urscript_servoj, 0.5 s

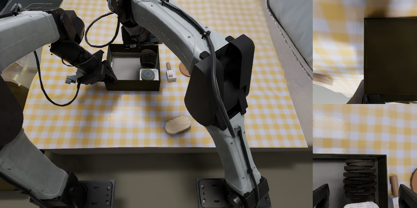R joints 35 137 134 -68 21 28, 475 29 130, 47 -12 -88, 2 -99 14, 76. L joints 0 111 82 -64 32 -92, 347 138 84, -4 -53 -84, 100 2 -6, 2. Camera 48 0 551, 41 -1 -91, -2 -100 0
servoj([0.6139, 2.3837, 2.3458, -1.1841, 0.3743, 0.4921]) # right
rq_move(58) # right
servoj([-0.0086, 1.9309, 1.4396, -1.1241, 0.5627, -1.6020]) # left
rq_move(250) # left

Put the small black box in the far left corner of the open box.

servoj([0.4739, 2.2056, 2.0470, -1.0564, 0.3491, 0.4723]) # right
rq_move(1) # right
rq_move(255) # left
